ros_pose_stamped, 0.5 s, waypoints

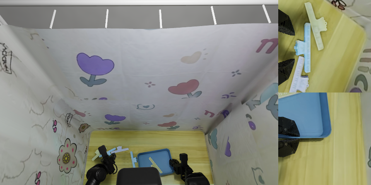R 275 -257 23, 51 28 -82, 17 -96 -22, 2. L 300 238 48, 38 20 -91, 46 -89 0, 55. Camera 76 -12 1446, 50 1 -87, 0 -100 -1
right_pose: {position: {x: 0.2752, y: -0.2571, z: 0.0232}, orientation: {x: -0.952, y: -0.050, z: -0.272, w: 0.132}}
right_gripper: {position: 0.0025}
left_pose: {position: {x: 0.2997, y: 0.2381, z: 0.0484}, orientation: {x: -0.949, y: -0.228, z: -0.211, w: 0.052}}
left_gripper: {position: 0.0545}

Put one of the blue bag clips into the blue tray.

right_pose: {position: {x: 0.2753, y: -0.2570, z: 0.0234}, orientation: {x: -0.952, y: -0.050, z: -0.272, w: 0.132}}
right_gripper: {position: 0.0000}
left_pose: {position: {x: 0.3120, y: 0.2434, z: 0.0152}, orientation: {x: -0.949, y: -0.228, z: -0.210, w: 0.052}}
left_gripper: {position: 0.0514}
